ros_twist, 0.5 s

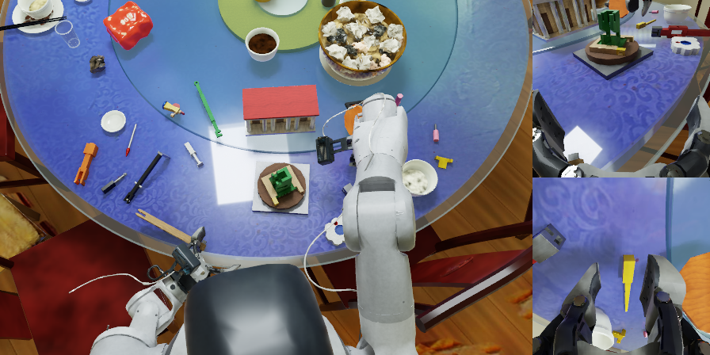R 534 -248 64, 8 9 -99, 99 6 8, 41. L 283 96 78, 69 -72 3, -72 -70 0, 126. Camera 58 -22 1139, 36 1 -93, 1 -100 -1

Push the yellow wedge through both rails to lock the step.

right_twist: {linear: {x: 0.011, y: -0.036, z: -0.010}, angular: {x: -0.07, y: -0.05, z: -0.09}}
right_gripper: {position: 0.039}
left_twist: {linear: {x: 0.000, y: 0.000, z: 0.000}, angular: {x: 0.00, y: 0.00, z: 0.00}}
left_gripper: {position: 0.126}
